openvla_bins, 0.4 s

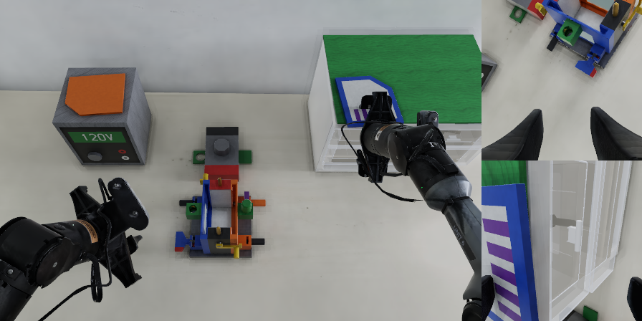R 249 -53 773, -1 -15 99, 0 99 15, 99. L -187 114 639, 20 6 98, 56 81 -16, 36. Camera 865, 0 -51 -86

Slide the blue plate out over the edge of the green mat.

124 134 124 128 128 129 254 128 128 128 128 128 128 93
